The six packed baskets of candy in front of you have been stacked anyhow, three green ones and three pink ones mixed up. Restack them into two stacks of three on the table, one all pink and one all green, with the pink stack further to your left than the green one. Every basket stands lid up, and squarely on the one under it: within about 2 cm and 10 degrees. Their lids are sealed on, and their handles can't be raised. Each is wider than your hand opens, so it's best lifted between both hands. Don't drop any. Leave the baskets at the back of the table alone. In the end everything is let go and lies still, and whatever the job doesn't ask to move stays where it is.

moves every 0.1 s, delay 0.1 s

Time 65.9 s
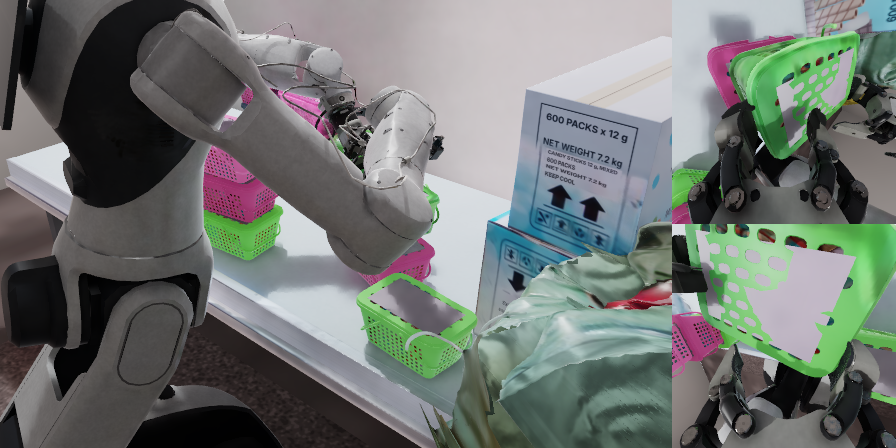C529 R523654549494585553562545435103e515603439 L522654579543571445524432431055e417587618

R497495493501496500500 L504493477498501498500
R500495481501495500500 L504493465498499498500
R503496472501495501500 L504493454497499498500
R503497469501494501500 L503493451497499499500
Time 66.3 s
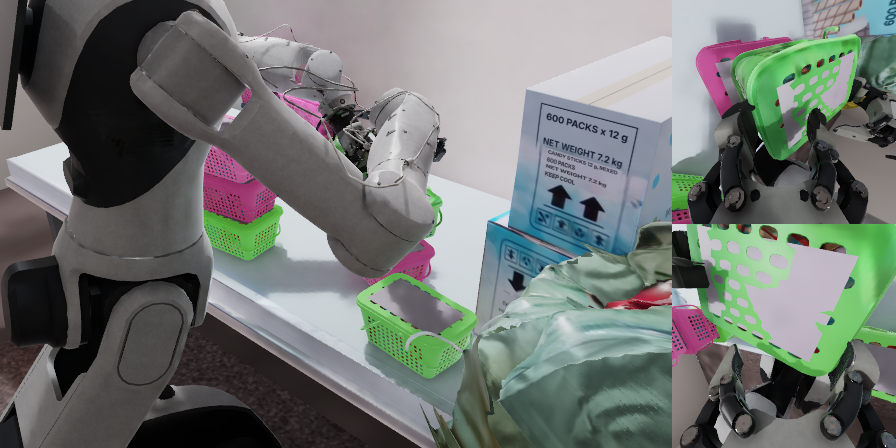C529 R524653543492585553564545438103e515601434 L523654574546571447527432432055e417588617

R504497468501494500500 L503493450497498499500
R503497468501494500500 L503493450498498498500
R503497468501494501500 L503493449498498498500
R503498467501494501500 L503492449497499498500
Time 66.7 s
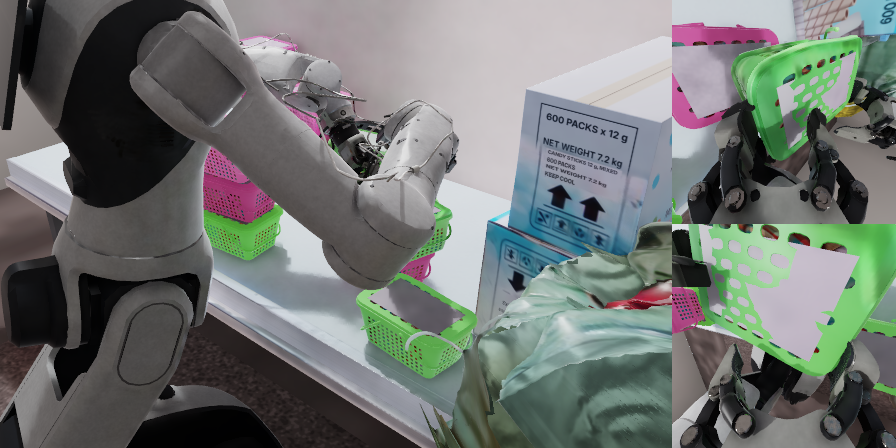C529 R528654529488585552569545443103e513597422 L524655559549571450532432434055e418592614

R500497481501496501500e492497483 L502491463497501498500e504514488
R499497481501496501500e492497484 L502492463497500498500e504516486
R500497476502495500500 L504492459497497498500
R503498468501495500500 L503491449497498498500
